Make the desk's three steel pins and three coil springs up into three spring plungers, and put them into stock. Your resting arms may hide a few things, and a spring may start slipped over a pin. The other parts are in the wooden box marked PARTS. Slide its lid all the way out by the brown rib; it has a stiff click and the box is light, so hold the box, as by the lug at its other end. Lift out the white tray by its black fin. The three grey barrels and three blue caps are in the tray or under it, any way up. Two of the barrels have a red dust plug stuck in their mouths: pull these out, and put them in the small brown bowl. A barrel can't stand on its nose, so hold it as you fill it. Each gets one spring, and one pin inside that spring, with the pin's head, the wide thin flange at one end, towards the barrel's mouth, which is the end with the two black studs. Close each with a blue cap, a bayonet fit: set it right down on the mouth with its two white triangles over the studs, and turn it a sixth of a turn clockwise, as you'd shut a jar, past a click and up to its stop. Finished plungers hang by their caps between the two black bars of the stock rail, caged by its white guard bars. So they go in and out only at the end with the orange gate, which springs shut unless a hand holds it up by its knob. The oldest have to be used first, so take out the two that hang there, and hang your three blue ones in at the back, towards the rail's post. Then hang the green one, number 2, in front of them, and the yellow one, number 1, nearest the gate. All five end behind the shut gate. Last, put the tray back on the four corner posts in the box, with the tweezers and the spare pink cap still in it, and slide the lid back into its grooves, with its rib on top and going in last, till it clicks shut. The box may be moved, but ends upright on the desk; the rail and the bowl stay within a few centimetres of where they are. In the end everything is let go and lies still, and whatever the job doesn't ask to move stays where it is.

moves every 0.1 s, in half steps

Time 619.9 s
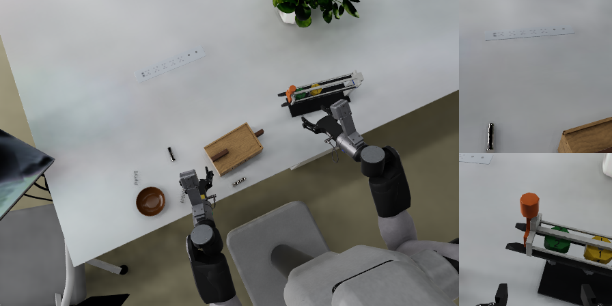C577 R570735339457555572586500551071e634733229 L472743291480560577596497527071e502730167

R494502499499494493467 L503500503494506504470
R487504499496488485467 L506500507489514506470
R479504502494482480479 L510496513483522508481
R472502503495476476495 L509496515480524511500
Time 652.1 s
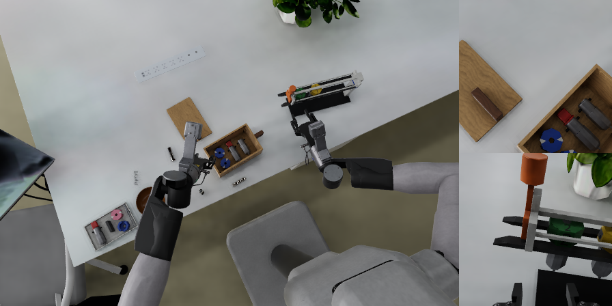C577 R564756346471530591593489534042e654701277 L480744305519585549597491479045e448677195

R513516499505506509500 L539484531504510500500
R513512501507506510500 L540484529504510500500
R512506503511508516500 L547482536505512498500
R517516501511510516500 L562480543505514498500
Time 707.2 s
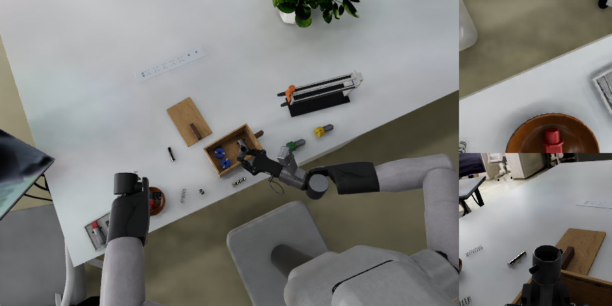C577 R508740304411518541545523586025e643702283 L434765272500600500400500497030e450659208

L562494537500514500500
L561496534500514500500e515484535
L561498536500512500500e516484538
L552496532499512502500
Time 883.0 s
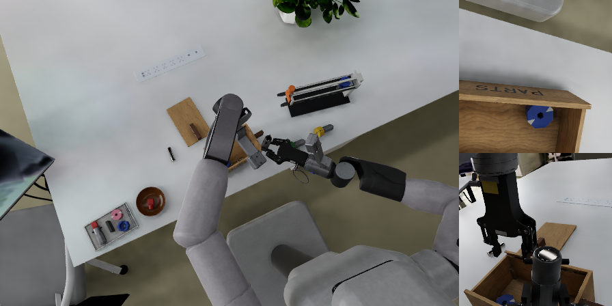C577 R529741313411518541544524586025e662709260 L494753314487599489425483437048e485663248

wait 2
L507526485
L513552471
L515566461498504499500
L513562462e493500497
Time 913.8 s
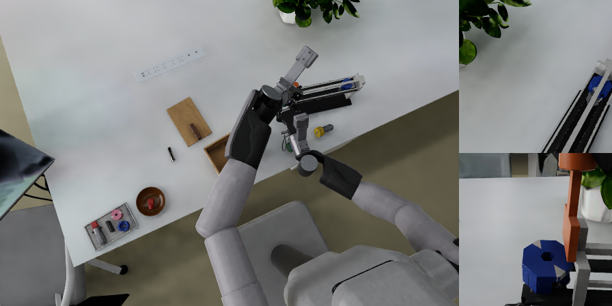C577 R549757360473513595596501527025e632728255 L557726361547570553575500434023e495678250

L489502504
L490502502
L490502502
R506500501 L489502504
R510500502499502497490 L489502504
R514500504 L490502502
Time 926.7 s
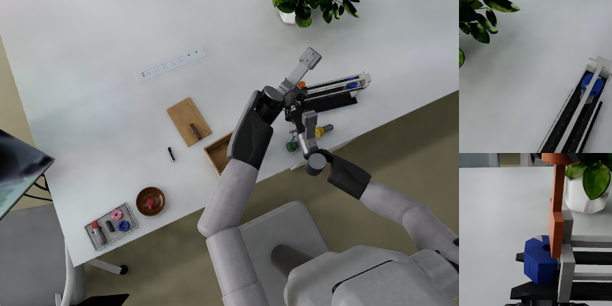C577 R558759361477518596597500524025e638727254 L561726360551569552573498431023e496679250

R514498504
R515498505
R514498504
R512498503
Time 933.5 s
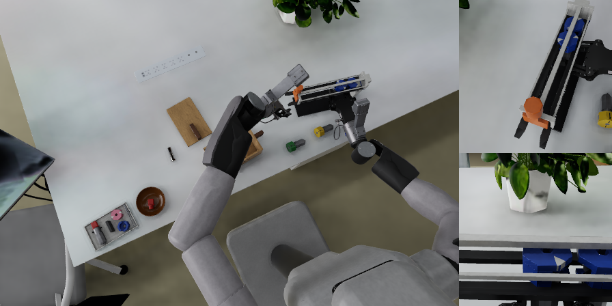C577 R600759371477518596597500523033e661715250 L543729346546579540558508419064e480671245

L453518479498514514500
L452518476496514514500
L445524467494522517500
L451518478497514516500
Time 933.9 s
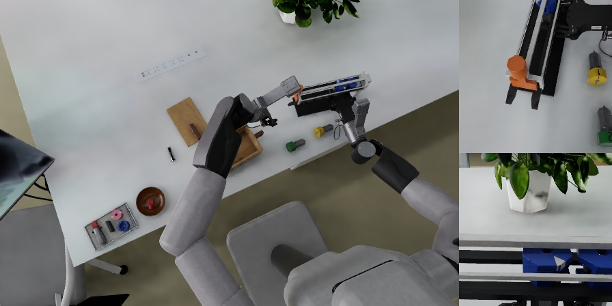C577 R600759371477518596597500523033e662715250 L534734340542585533546511412064e477666243

R503500488 L451518478497514516500
R505500478 L447522467494522517500
R505502480 L452518476494516513500
R508500473 L449518477495514511500e490498493
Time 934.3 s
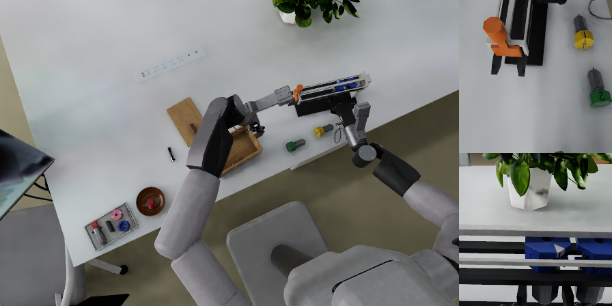C577 R601759367477518596597500523033e664714248 L525737334537590524533512406064e475664242

R511498461 L442522468493522515500e489498491
R508502467 L452518474495516511500
R524506471498500499500 L453520477495516511500
R542506470496500498500 L444522468492522514500
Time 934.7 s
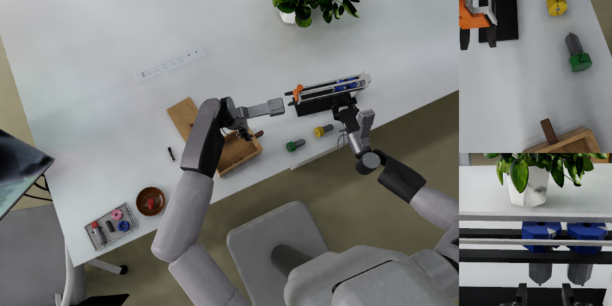C577 R605759361477518596597500523033e668712245 L516741328532593515517510402064e474663241

R537508477 L452518476493514510500
R544510495493500497504 L454516480494514508500
R557512510490500498500 L452518474493518510500
R561510516493500497500 L452518476493516510500e502484501
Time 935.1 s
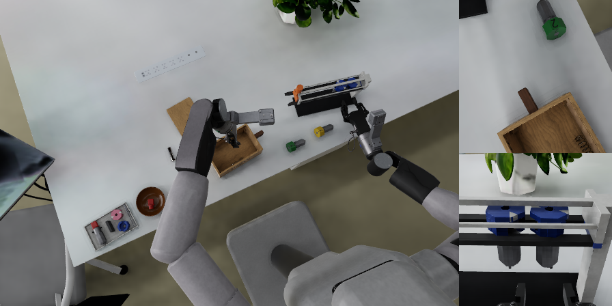C577 R614762360477524594597501523036e673706244 L507745323528596507504506400064e474662240

R538508508e510490493 L470510484495510506500e504482502
R530506507496500498500e507494494 L473508488497508507500
R530508507494500499500 L478508486496510505500
R533508508495502498500 L475510487496508505500
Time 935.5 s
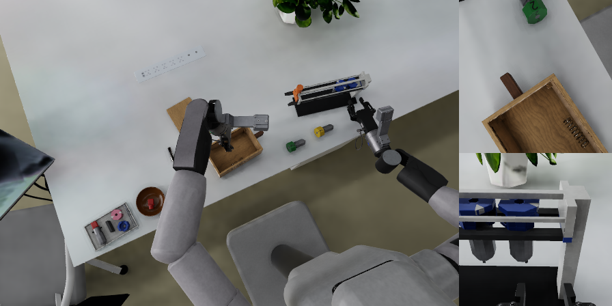C577 R620763362477527593597501523036e675704244 L502746320525597503497504400064e474660241

R527504508 L478510490498506504500
R522506505496500498500 L485508489497506503500e505486504
R518504504 L485508489497506503500e508484506
R518502504 L480504495499506506500
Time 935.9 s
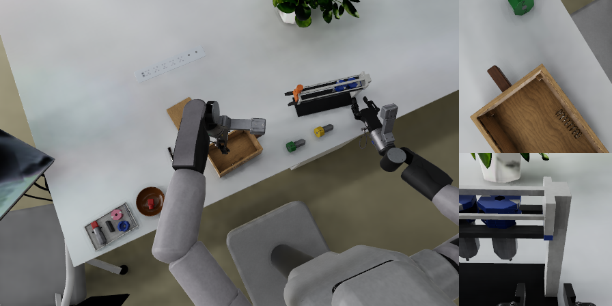C577 R624764363477529593597501523036e676702244 L500748318524597500493502400064e475659241

R516504503498500499500 L485504495
R518504504 L485504493497504503500
R514502504499500497500 L487504494
R508500501 L493504497
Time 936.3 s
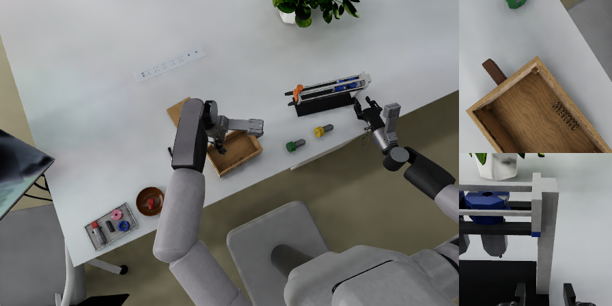C577 R627765363477530593597500523036e676701244 L497748318522598499490501400064e475658242

L497506497e504490502
L497504497e505490502
L494500499
hold
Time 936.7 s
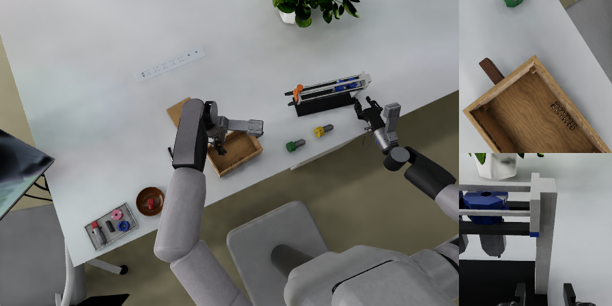C577 R627765363478530593597500523036e676701244 L497749317522598498490500400064e476658242

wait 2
R496504514 L502504496502510501500
R493508525 L506506492503520503500
R490512537 L510510487504528506500
R488514543 L515510487506536507500
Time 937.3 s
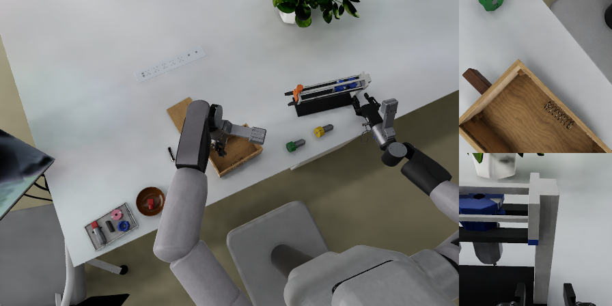C577 R626767369478531592597500524036e673705247 L499750316519598498474503404064e476656242

R489510539499502502500 L516512483504538506500
R490506533 L516512483504538506500e512482508
R490508526 L516512483504538506500e512484508
R491508525 L512510483501538507500
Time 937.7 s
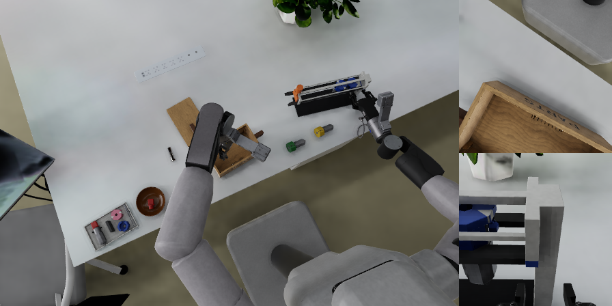C577 R625768374478531593597500523036e669708250 L502752313514599496451504413064e478654243

R493506515500500500470 L514512484502538505500
R498502505500500500470 L515512485502538505500
R498502499500498500482 L516512483500538504500
R500502500500500500492 L516512483500538504500
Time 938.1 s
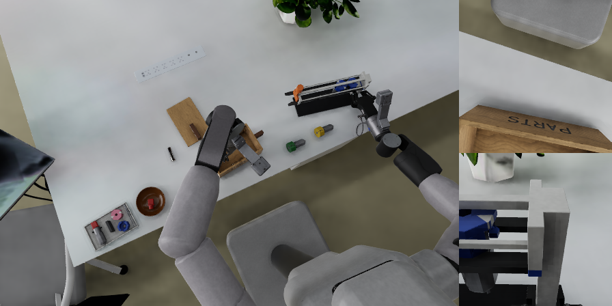C577 R624768376478531593597501523016e668709251 L504755310509599494428503431064e479654244

R500502500500500500492 L514524484500532504500
R500502500500500500492 L515536487500526504500
L510552487499514502500
L508560488e497552501
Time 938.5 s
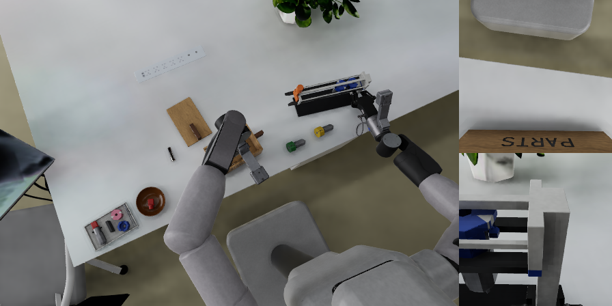C577 R624768376478531593597501523016e668709251 L507762307505600494416501445064e482657246

L500538491e492542499
L505534494
L501536498
L502538495
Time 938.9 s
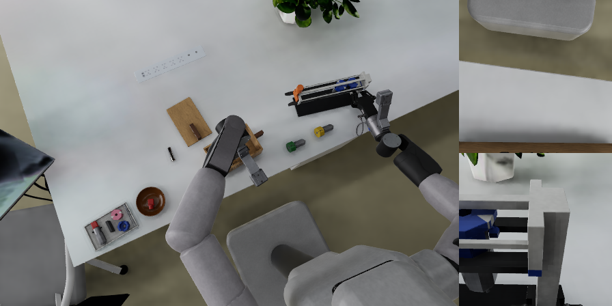C577 R624768376478531593597500523016e668709251 L508769307506600493416501445064e481663246

L502532496
L499526497
L500522496e499526497
L499514497e497522497
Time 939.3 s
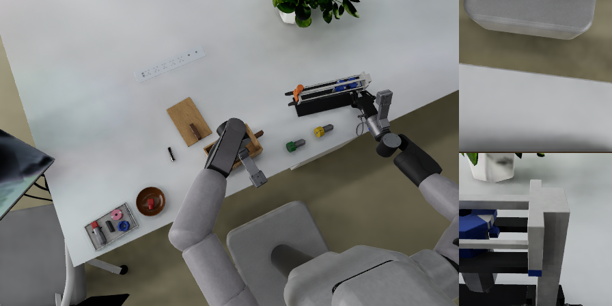C577 R624768376478531593597500523016e668709251 L507774306505600493416501446064e482666246

L502514496
L499516497
L499518497
L501518498
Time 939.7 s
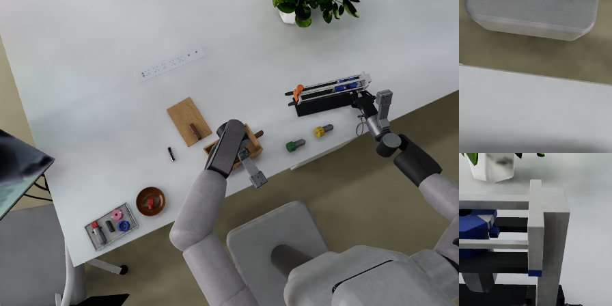C577 R624768376478531593597500523016e668709251 L508776306506600493416501445064e482669246

L499512497499500502482
L499506497499500502482
L498502499500500500489
hold
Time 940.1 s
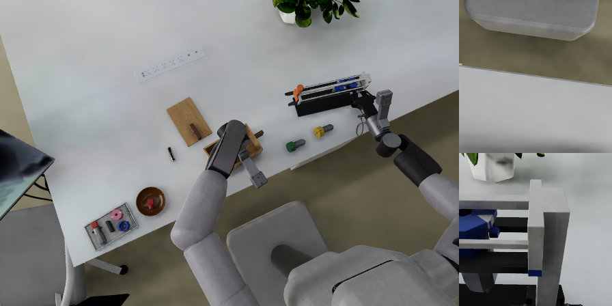C577 R624768376478531593597500523016e668709251 L508777306506600493416501445050e483669246

hold
hold
L498502499499500502506
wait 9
R498502499 L498496499
R496502500 L497488501
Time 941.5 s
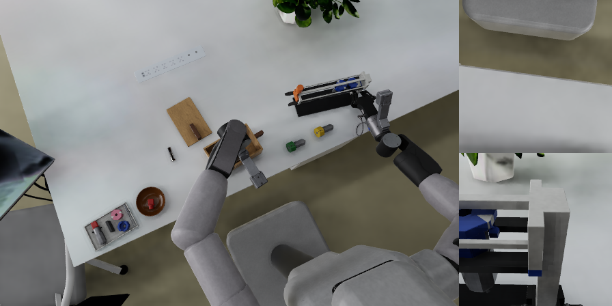C577 R624768376478531593597500523016e667709251 L508777306505600493416500445050e482669246

R491502500 L498462505
R489502500498498499490 L494436513
R487502501 L494422519
R485502500 L492422518
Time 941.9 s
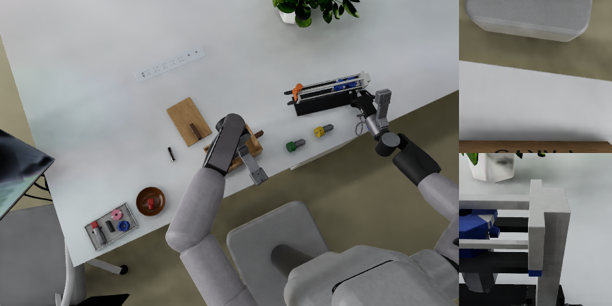C577 R623768377478531593597500523016e667710252 L507766307505600492417500445050e480663245

R486502498 L495436515
R486502498 L469454506503496499500
R484502497 L446466493501490498500
R486502498 L448474494502490501500
